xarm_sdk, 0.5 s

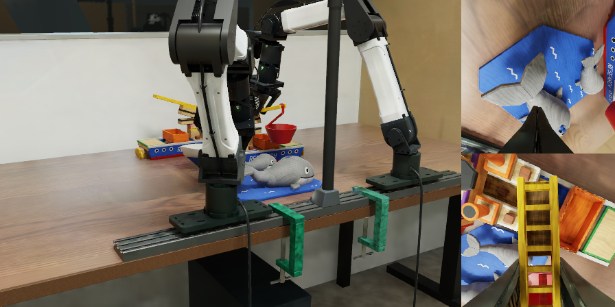R 381 -70 164, 19 8 -98, 38 -92 0, 32. L 175 108 121, 32 -26 -91, 80 -43 41, 0. Camera -784 651 379, 86 -46 -24, -47 -88 0
right.set_servo_cartesian([381.2, -70.1, 163.7, 179.9, -11.8, 22.4])
right.set_gripper_position(281)
left.set_servo_cartesian([174.9, 107.5, 121.0, 155.6, 4.1, 59.8])
left.set_gripper_position(0)

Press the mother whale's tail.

right.set_servo_cartesian([378.2, -56.9, 165.6, 179.8, -13.0, 5.7])
right.set_gripper_position(255)
left.set_servo_cartesian([175.0, 107.4, 121.1, 155.5, 4.1, 59.8])
